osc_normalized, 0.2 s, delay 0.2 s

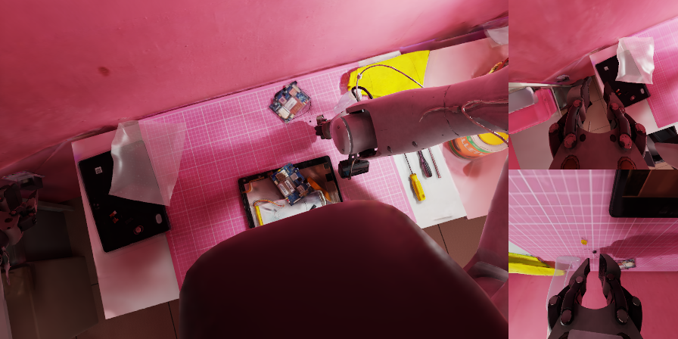R 401 -238 28, 32 0 -95, 0 100 0, 16. L 384 424 218, 66 -24 -71, -34 -94 0, 21. Camera 189 13 1015, 15 -4 -99, -27 -96 0

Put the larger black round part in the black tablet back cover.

[0.005, 0.002, -0.028, 0.000, 0.000, 0.000, 0.75, 0.000, 0.000, 0.000, 0.000, 0.000, 0.000, 0.65]
